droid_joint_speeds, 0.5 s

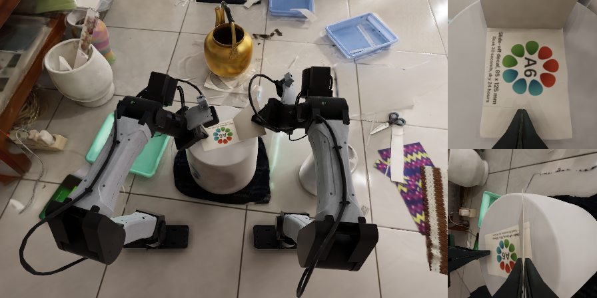R joints -3 69 70 -63 -43 13, 269 -101 267, 39 66 -64, 8 -72 -69, 4. L joints -15 72 69 -63 31 51, 242 44 225, 20 -59 -78, -96 -29 -2, 0. Camera -129 -26 864, 46 2 -89, 0 -100 -2

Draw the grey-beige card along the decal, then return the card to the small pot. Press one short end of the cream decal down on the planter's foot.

[-0.09, 0.06, 0.04, -0.06, -0.05, -0.11, 1.00, 0.00, 0.00, 0.00, 0.00, 0.00, 0.00, 1.00]
